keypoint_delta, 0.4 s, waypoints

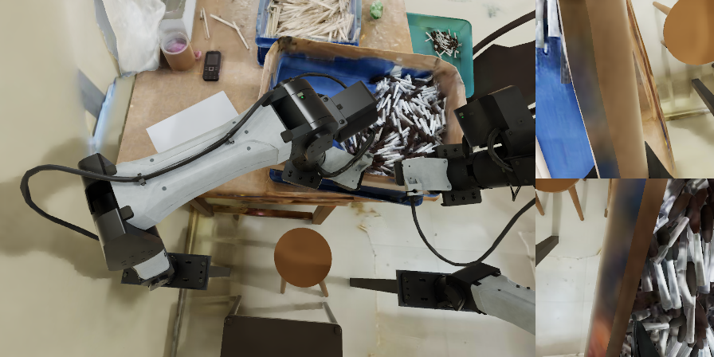R 289 523 175, -15 97 21, -9 -22 97, 11. L 65 522 204, 13 98 13, -32 17 -93, 14. Camera 729, -3 94 33, 100 3 0

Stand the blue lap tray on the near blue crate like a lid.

R507483516487490542490489520 L510478518524493536514493509
